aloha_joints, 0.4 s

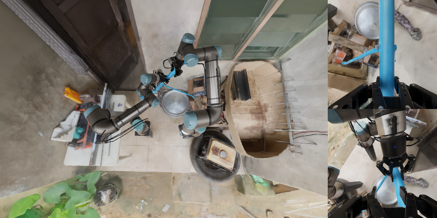R joints 100 -89 61 -58 -76 74, 389 -24 523, -11 22 -97, 90 44 0, 58. L joints 40 -114 120 -142 -88 10, 417 28 409, 49 -52 -70, 81 56 15, 37. Camera -204 33 1351, 32 2 -95, 3 -100 -1
[0.705, -1.991, 2.102, -2.484, -1.538, 0.176, 0.42, 1.750, -1.561, 1.073, -1.017, -1.327, 1.289, 0.66]

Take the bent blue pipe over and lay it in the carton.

[0.684, -1.956, 2.082, -2.497, -1.537, 0.175, 0.00, 1.773, -1.448, 0.964, -1.017, -1.320, 1.333, 0.66]
